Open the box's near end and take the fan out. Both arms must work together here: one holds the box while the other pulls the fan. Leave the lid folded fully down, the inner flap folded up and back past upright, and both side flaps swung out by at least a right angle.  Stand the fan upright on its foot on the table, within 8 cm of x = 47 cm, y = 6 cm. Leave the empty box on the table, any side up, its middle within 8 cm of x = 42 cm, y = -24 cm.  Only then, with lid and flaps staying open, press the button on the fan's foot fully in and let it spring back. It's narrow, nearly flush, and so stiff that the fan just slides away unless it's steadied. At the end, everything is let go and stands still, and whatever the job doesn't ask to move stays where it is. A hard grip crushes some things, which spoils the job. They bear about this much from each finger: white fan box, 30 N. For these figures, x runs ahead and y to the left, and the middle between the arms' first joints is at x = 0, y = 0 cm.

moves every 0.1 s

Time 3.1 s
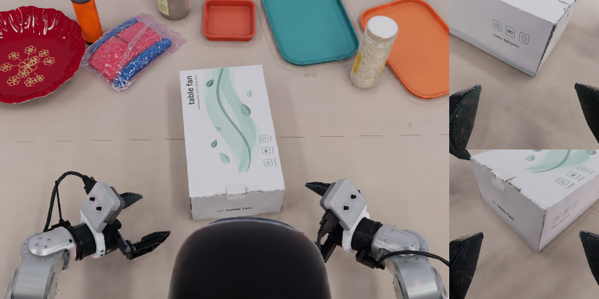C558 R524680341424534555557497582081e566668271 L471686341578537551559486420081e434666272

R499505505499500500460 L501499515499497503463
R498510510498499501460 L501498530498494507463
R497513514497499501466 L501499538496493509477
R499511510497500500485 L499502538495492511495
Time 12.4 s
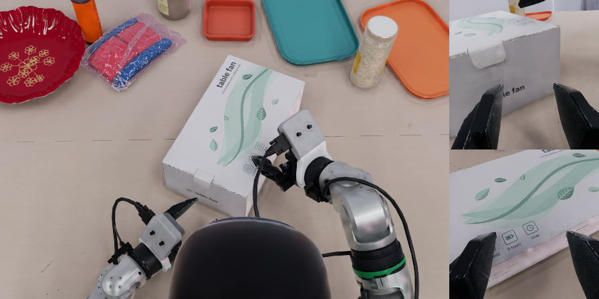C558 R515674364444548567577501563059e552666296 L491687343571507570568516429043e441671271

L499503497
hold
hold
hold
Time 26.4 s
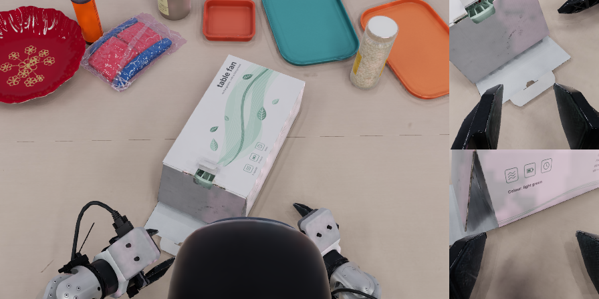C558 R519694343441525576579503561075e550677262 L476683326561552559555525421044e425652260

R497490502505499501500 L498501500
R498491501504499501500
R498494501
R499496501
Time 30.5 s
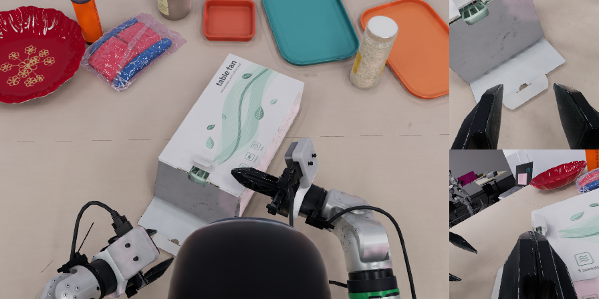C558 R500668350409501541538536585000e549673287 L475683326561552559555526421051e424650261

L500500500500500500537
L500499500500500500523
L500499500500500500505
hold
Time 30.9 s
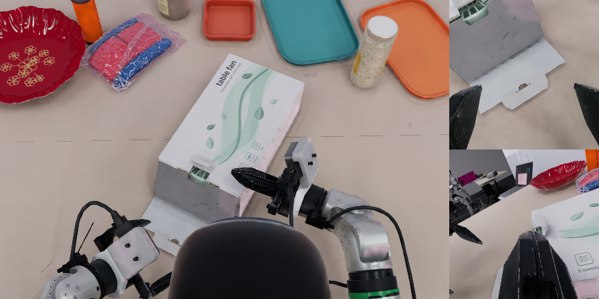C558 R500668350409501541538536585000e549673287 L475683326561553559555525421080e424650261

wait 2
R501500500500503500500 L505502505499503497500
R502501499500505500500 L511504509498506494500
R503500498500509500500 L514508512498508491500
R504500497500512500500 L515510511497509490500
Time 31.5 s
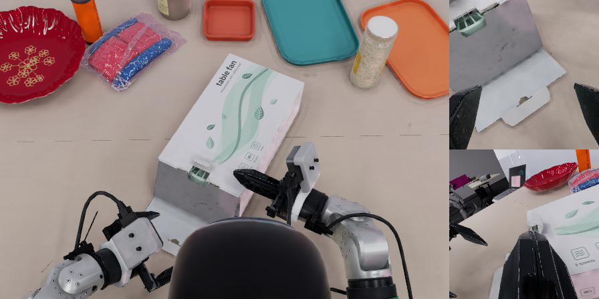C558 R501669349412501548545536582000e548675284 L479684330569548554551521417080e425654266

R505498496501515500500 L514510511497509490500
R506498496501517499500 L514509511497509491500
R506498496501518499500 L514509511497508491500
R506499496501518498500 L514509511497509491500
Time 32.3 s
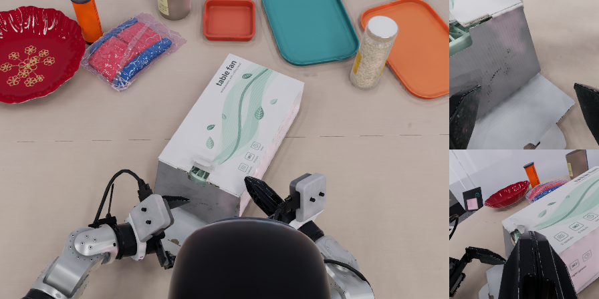C558 R506668347438501578573537558000e539679268 L488689338586536537538505407080e433663279

R500500497501510498500 L509503507499505494500
R499501496501510499500 L511502508499506494500
R498499497501506499500 L507502505500504496500
R497499497 L506501504500503497500
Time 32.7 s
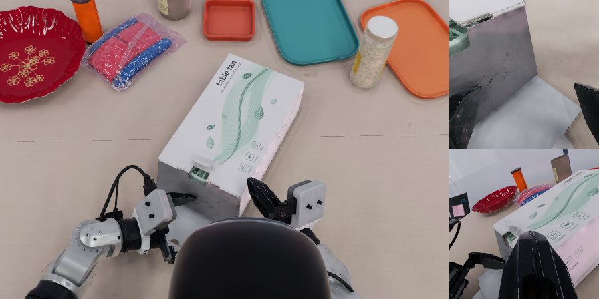C558 R507669347446501584579536550000e536679265 L491691340589532532533502406080e436665282

R496500497 L507500505500504496500
R496501497 L509500506500504496500
R496500497 L508500507500504495500
R497501497 L508500506500504496500
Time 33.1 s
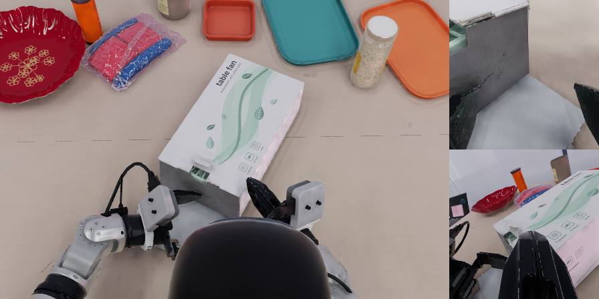C558 R506668346446501584579535550000e536679265 L493691341591528529530499405080e438666285

R497500498 L506499504500503497500
R498500499 L504498502
L503497501
L504496501
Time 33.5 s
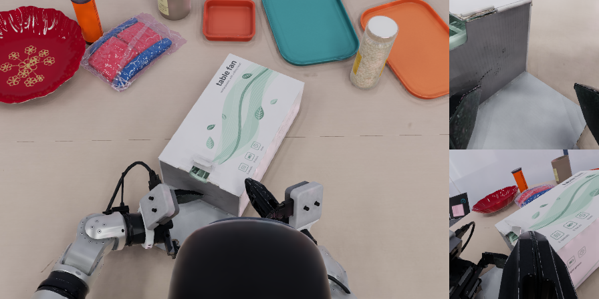C558 R506668346446501584579535550000e535679264 L493692342592528527529498404080e439666286

L504495501
L504495501
L504496501
L503497501
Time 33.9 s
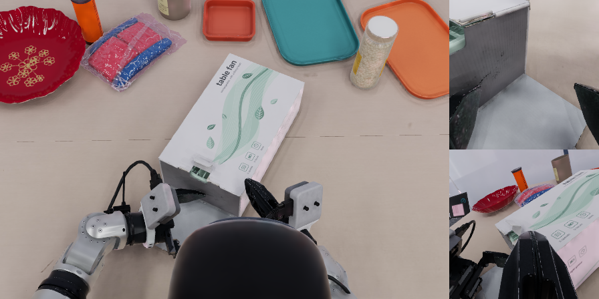C558 R506668346446502584579535550000e536679265 L493692341593527526528498404080e439666286

L502498501
L501498501
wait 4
R501503509498498493540 L497494501503495501493
R501506517496496487540 L495489501505489502493
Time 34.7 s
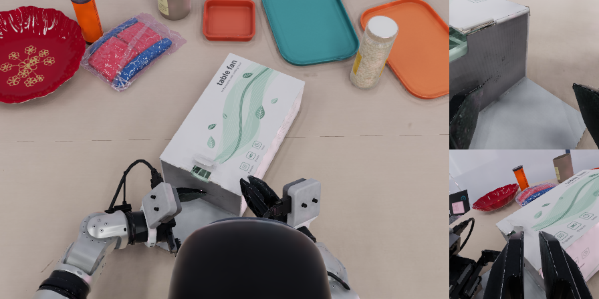C558 R505668348444504583579532552022e537679268 L494690342592526530531501405076e439666285

R503510523494495482540 L492485501505486504486
R505515524492496481527 L491485501505485505486
R507515524492496481514 L491485501506485505486
R508515524492497482500 L491486501506484505486
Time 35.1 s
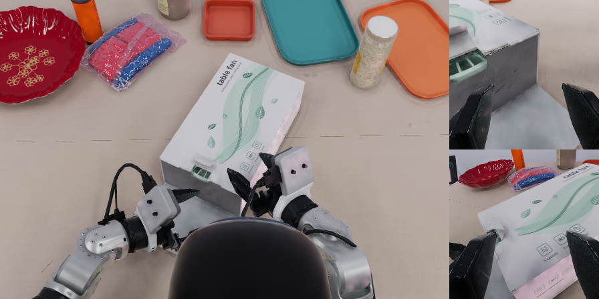C558 R505670356441522578581517556059e542676282 L492684342584526548548508412056e435665278

R507514524492496482500 L490487501506484505486
R506514525492496481500 L490487501506484505491
R506514523492496482500 L492492500504490505500
R507513521493497484500 L495498499501496504500
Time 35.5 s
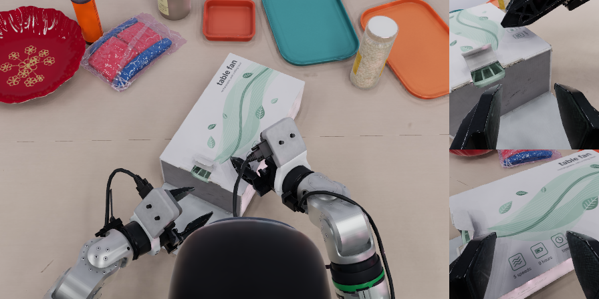C558 R506674363443541571579505561059e546670294 L490679343575525561560514421045e434665274

R506510515495498489500 L495503499500499503500
R506510509497500494500 L496505499
R505510505 L496505499
R505506505 L496505499
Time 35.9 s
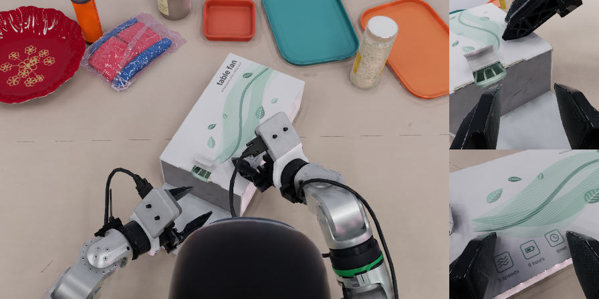C558 R507678365444548568578502563059e546668297 L489679343574525562560515422045e434665274

R505503505 L497504499
R506506504 L498503499
R507509503 L499502500
R507511502 L499501500
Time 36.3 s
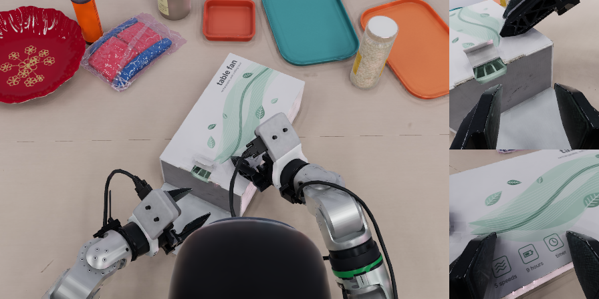C558 R506678366444545569578500563059e547668296 L489680343574526562560516422045e434665274

R507514501497502499500
R508513501497502499500
R508513500496502498500
R508512500495502498500
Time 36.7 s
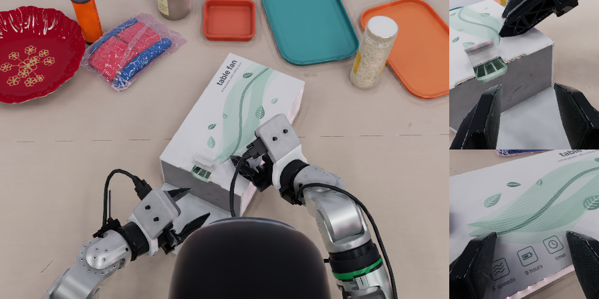C558 R506678367443543570577499563059e547668296 L489680343574526562560516422045e433665274

R508512500495503498500
R508512500495503498500
R508512500495503498500
R508512499495502498500
R508512499495502498500
R508512499495502498500
R509512499495503498500
R509512500495503498500
R509512500495503498500
R508512499495502498500
R507511499495502499500
R507511499495502499500
R507511499495502499500
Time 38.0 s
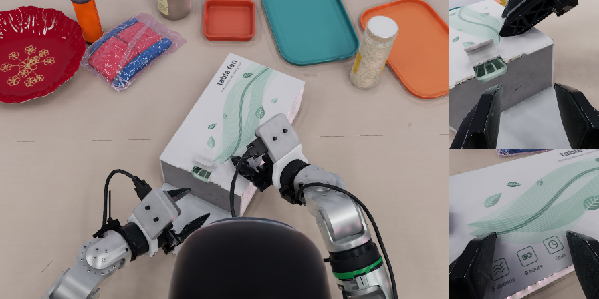C558 R506678367443544569577500564059e547668296 L489680343574526562560516422045e433665274

R507511499496502498500
R507511499496502498500
R507511499496502498500
R507511499496502498500
R507510499496503498500
R507511499496503498500
R507511499496502498500
R507511499496502498500
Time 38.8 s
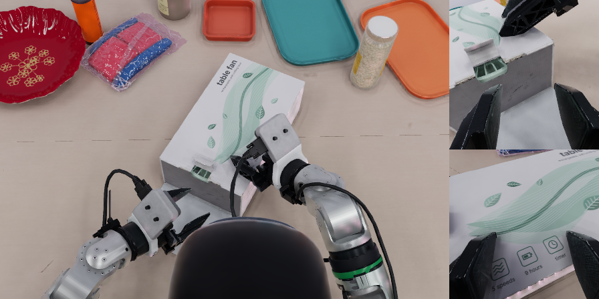C558 R506678367443544569577500564059e547668296 L489680343574526562560516422045e434665274

R507510499496502499500
R507510499496502499500 L505503508
R507511499496502498500 L510506517
R507511499496502498500 L511507517
R507511499496502498500 L508507511
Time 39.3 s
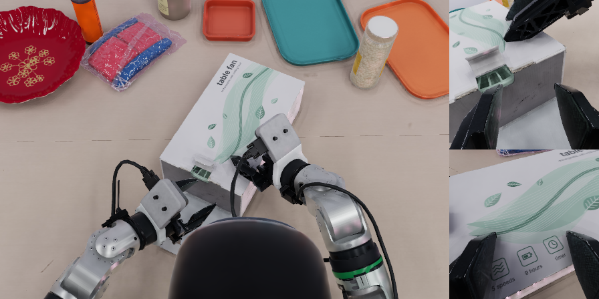C558 R506678367443544569577500564059e547668296 L491681347574526562560516422045e436666278

R507511499496503498500 L506505507
R507510499496503498500 L507502508
R507510499496503498500 L508501504
R507511499496502498500 L510501500
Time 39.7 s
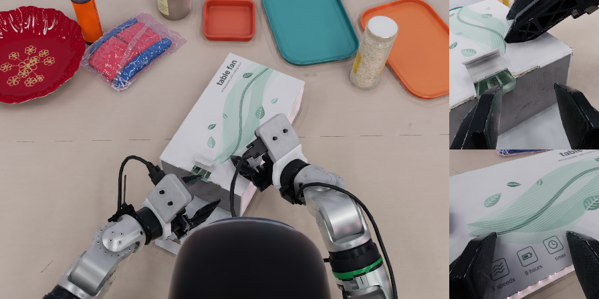C558 R506678367443544570577500564059e547668296 L493682350574526562560516422045e438667280

R507511499496502498500 L510501496
R507510499496502499500 L512501495
R507511499496502499500 L508501494
R507511499496502498500 L504501493
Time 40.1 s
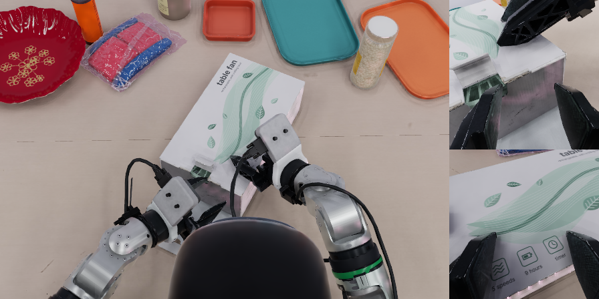C558 R506678367443543569577500564059e547668296 L495682349573526563561516422045e438668280

R507511499496502498500 L502500492
R507511499495502498500 L501500492
R507510499495502498500 L496500494
R507511499496502498500 L492499497
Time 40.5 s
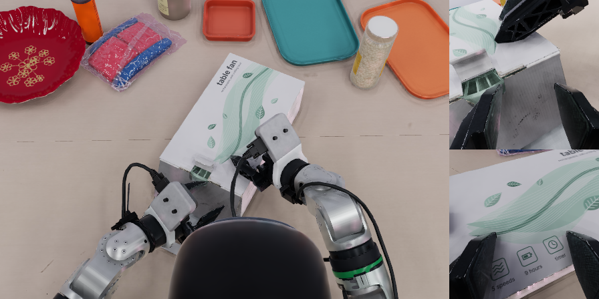C558 R506678367443544569577500564059e547668295 L494682347573527562560517422045e437667278

R512501488497502500517 L487496493
R518492478499502501517 L484491490
R520490478499502501509 L488491489
R521496479504502505500 L489491487500501502500
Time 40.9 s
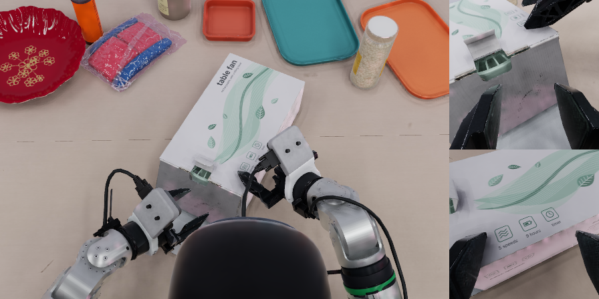C558 R511678360444545569578501562075e550671290 L488682343573529562560516422045e433664274

R522501478510501509500 L486495483499501505500
R521502480512501509500 L486497483498501506500
R521508480511502508500 L485498482498501508500
R519507481513502509500 L484499480497501510500
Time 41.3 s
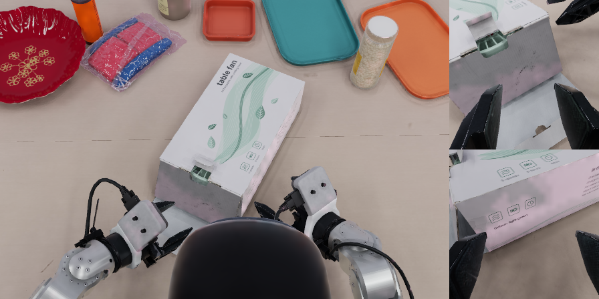C558 R518686349442536573579506561075e554675274 L481682337570539560558520421045e428659269

R514492489518501509500 L486500482497501509500
R505494496514500505500 L490498487498501506500
R498497500510500502500 L491499490499500505500
R495501500507500501500 L492500491499500505500
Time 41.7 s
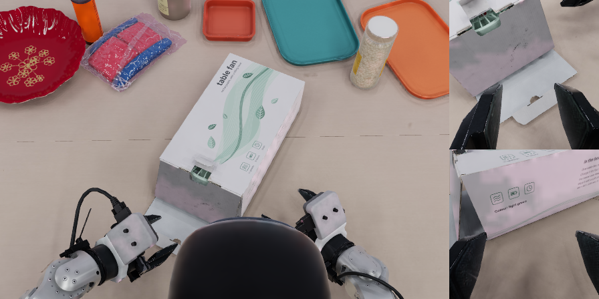C558 R520689346441526576580504560075e553676266 L477683332566547559555523420045e425654265

R494502499506500501500 L494499493499500504500
R496500500505500501500 L495499495499500503500
R497498501505500501500 L496500496499500502500
R497497501505500501500 L496500496499500502500
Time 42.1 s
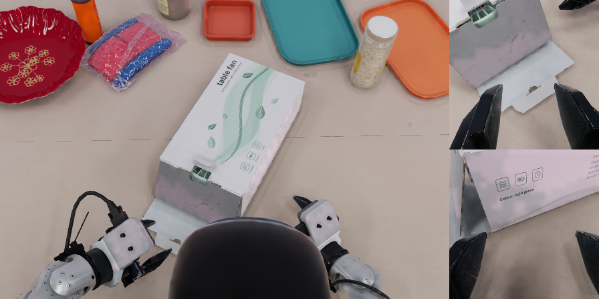C558 R519692345441525576580504560075e551677264 L475683330564550558554525419045e424651263

R496498501505500501500 L496500495
R496497500505499501500 L496500495499500502500
R497496501505500500500 L497500496
R498493502505500501500 L499499498
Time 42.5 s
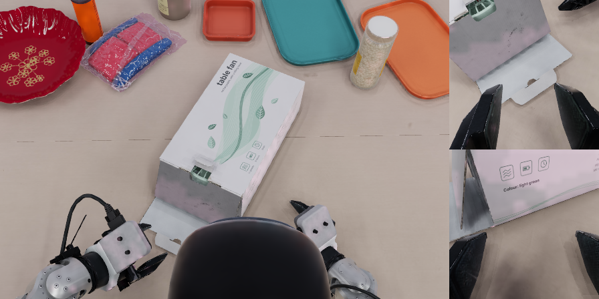C558 R518695344441525576579504561075e550677264 L473683328563552557553525419045e424650262

R499491503505500501500
R499490503504500501500
R499490503504500501500
R499490503504500501500
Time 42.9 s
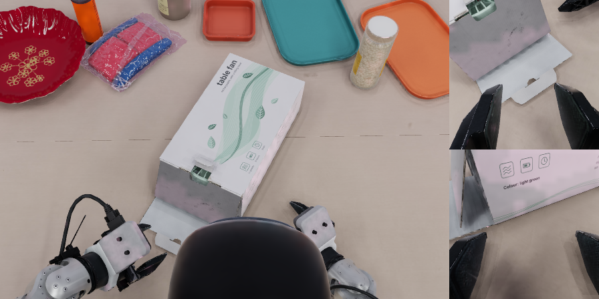C558 R518695344441526576580504560075e550677263 L473683328563552558553525419045e424650262

R499489503505500501500
R499490503504500501500
R500493502
R500496502
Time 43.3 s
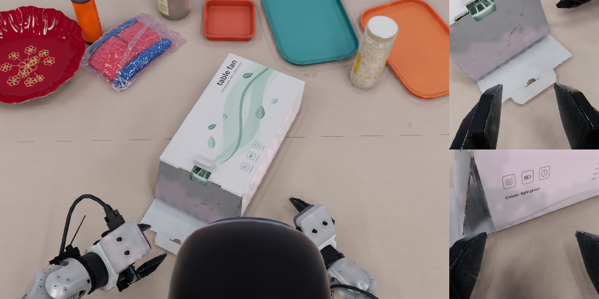C558 R517693345440523577579502561075e550677264 L473683328563552558553525419045e424650262

R501498501
hold
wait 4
R493501503
R487502505
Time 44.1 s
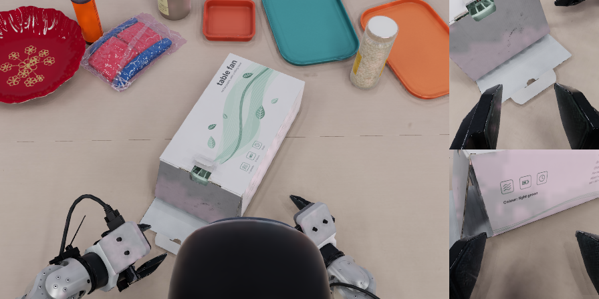C558 R517692346441521578580501560075e550677264 L473683328563552557553525419045e424650262

R481503506
R480506505
R479506506
R479506506
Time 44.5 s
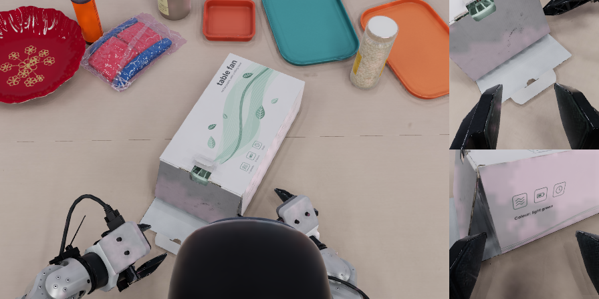C558 R510692349441521578580501560075e546678267 L473683328563552557553525419045e424650262

R481499493
R483493481
R484479474
R484471475
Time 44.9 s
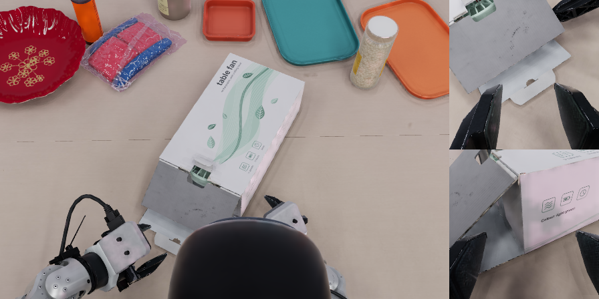C558 R507690344442523578580502559075e545678264 L473683328563552557553525419045e424650262

R486463481504498503500
R489460487507497505500
R491465497504491510493
R491472503499486513493
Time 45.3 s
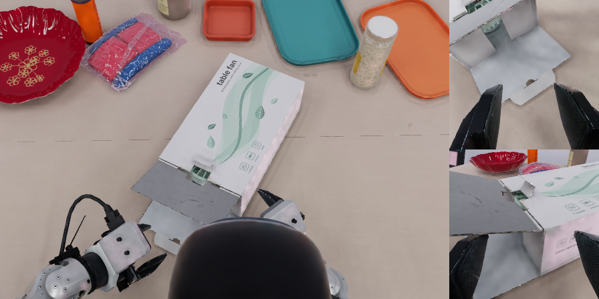C558 R503677341439515577578501562072e545678262 L473683328563552557553525419045e424650262

R493479509494483515486
R494487511491482514486
R495494512490483513486
R496498512490486511486
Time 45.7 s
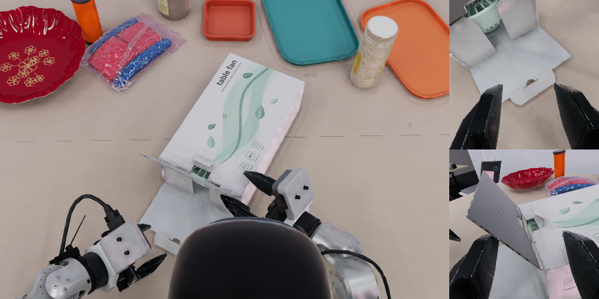C558 R501670346421506560560518578050e547677275 L473683328563552557553525419045e424650262

R497500510490489509486
R498501506493493505486
R498500505495494505488
R497499505495494505493
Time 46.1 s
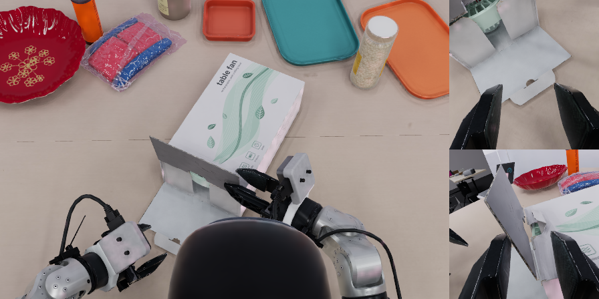C558 R500669348415505552552527581032e547676281 L473683328563552557553525419045e424650262

R497498507495493505500
R497497507495493505500
R497498507495493506500
R498499504496495505500
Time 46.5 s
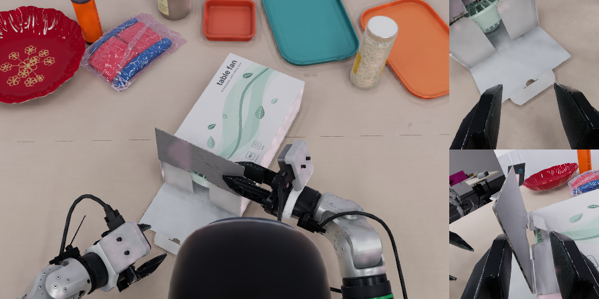C558 R499669350411502545543534583031e547674286 L473683328563552557553525419045e424650262

R500499502498497503493
R500498501499499502493
R499497501500499501486
R499496501500499501486
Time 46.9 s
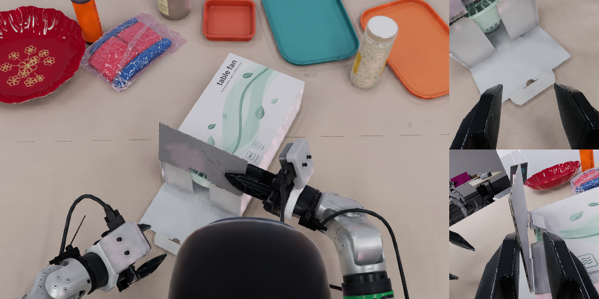C558 R499669351410502544542535584016e547674286 L473683328563552557553525419045e424650262

R499497501500499501488
R499498500500500501491
R500499500500500500494
hold
